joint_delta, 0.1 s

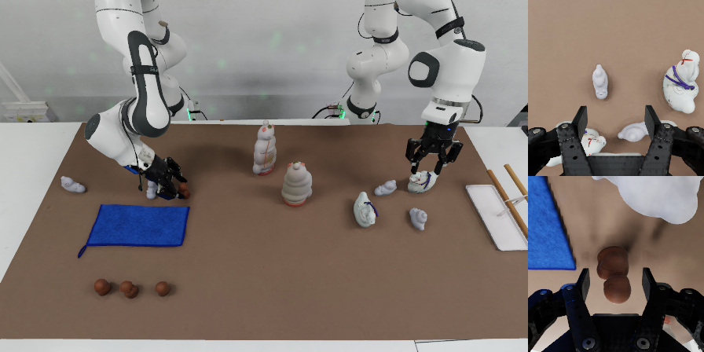R joints 47 2 -44 -139 44 133 62, 468 -293 37, -2 49 -87, -100 1 3, 61. L joints 16 -23 -18 -144 -17 145 18, 515 449 193, 39 -2 -92, -4 -100 0, 66. Camera 1036 -40 875, -59 2 -80, 1 100 2

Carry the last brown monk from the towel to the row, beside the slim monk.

R500518507493551514454501 L468556545468442615605494
